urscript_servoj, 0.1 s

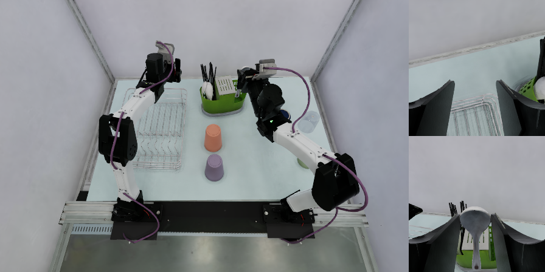R joints 28 82 60 34 15 4, 437 -122 366, 95 21 21, 24 -96 -11, 39. L joints -12 112 93 2 2 0, 577 171 238, 92 -24 -30, -25 -97 1, 56. Camera -188 7 960, 50 3 -86, 1 -100 -2
servoj([0.4831, 1.4287, 1.0544, 0.5851, 0.2576, 0.0635]) # right
rq_move(140) # right
servoj([-0.2181, 1.9524, 1.6209, 0.0319, 0.0298, 0.0065]) # left
rq_move(90) # left

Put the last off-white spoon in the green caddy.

servoj([0.5789, 1.7286, 1.1930, 0.9174, 0.3514, 0.0391]) # right
rq_move(255) # right
servoj([-0.2038, 1.9630, 1.6006, 0.0484, 0.0559, 0.0071]) # left
rq_move(86) # left
